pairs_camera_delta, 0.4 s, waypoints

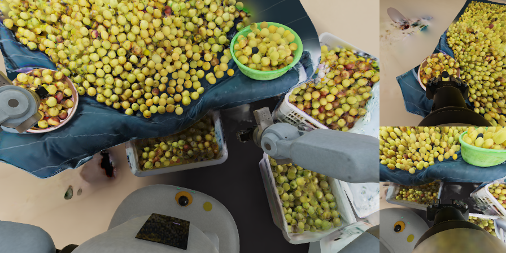R 200 18 963, -14 -6 99, 94 -31 11, 42. L -500 -102 851, -33 -19 93, 77 -62 14, 28. Camera 1357, 0 -24 -97

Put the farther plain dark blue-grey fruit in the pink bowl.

R: position x=+0 y=+0 z=+0 grip=+1 | L: position x=-76 y=+6 z=-2 rotation rx=+2.0 ry=-4.9 rz=-7.0 grip=-5
